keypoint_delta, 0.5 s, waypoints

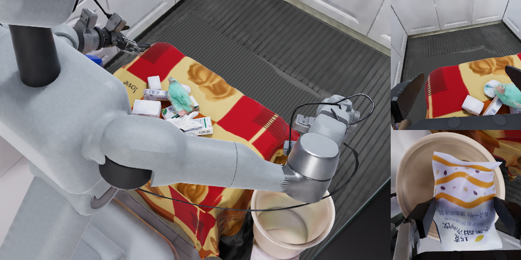R 314 1263 575, -16 97 -16, 29 20 93, 75. L -175 1041 958, 61 57 55, 67 -1 -74, 100. Camera 1810, 0 86 51, 100 0 0

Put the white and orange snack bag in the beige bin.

R510618440512513528524495503
